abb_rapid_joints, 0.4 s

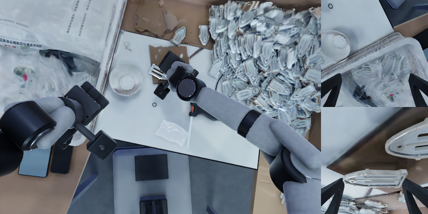R joints -56 23 -79 -75 -48 10 -63, 530 -119 29, 31 -26 -91, 65 76 0, 77. L joints -45 78 -35 -142 -10 3 -89, 360 157 263, 2 -2 -100, -69 73 -3, 89. Camera 322 9 769, 10 -6 -99, -6 -100 6
T_ROB_R: MoveAbsJ [-56.3,23.4,-78.6,-74.7,-47.7,9.8,-62.9], vmax, fine, tool0;
T_ROB_R: g_MoveTo 77.2;
T_ROB_L: MoveAbsJ [-44.7,78.5,-35.1,-141.8,-9.7,2.6,-88.6], vmax, fine, tool0;
T_ROB_L: g_MoveTo 89.3;

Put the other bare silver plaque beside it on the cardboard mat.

T_ROB_R: MoveAbsJ [-55.6,22.3,-78.5,-73.5,-48.2,9.8,-62.9], vmax, fine, tool0;
T_ROB_R: g_MoveTo 65.1;
T_ROB_L: g_MoveTo 89.2;
